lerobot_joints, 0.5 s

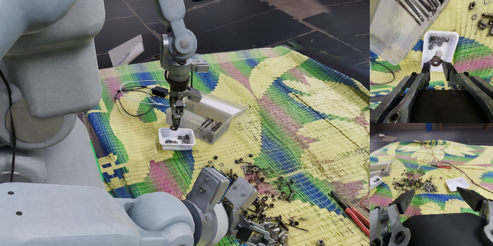R joints -121 49 42 115 33 -2 -7, 295 -318 234, 77 24 -59, 29 -96 -2, 101. L joints -23 -62 121 -90 -144 17 -24, 336 219 90, -8 2 -100, -21 -98 0, 26. Camera -22 -692 809, 32 74 -59, 92 -40 0
{"right_j1.pos": -121.4, "right_j2.pos": 48.8, "right_j3.pos": 42.2, "right_j4.pos": 115.0, "right_j5.pos": 32.5, "right_j6.pos": -2.4, "right_j7.pos": -7.5, "right_grip.pos": 100, "left_j1.pos": -22.6, "left_j2.pos": -61.5, "left_j3.pos": 121.2, "left_j4.pos": -90.1, "left_j5.pos": -144.0, "left_j6.pos": 17.2, "left_j7.pos": -24.1, "left_grip.pos": 26}

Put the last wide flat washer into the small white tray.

{"right_j1.pos": -121.4, "right_j2.pos": 48.8, "right_j3.pos": 42.2, "right_j4.pos": 115.0, "right_j5.pos": 32.5, "right_j6.pos": -2.4, "right_j7.pos": -7.5, "right_grip.pos": 100, "left_j1.pos": -20.6, "left_j2.pos": -62.4, "left_j3.pos": 121.0, "left_j4.pos": -88.2, "left_j5.pos": -143.8, "left_j6.pos": 16.6, "left_j7.pos": -23.4, "left_grip.pos": 19}
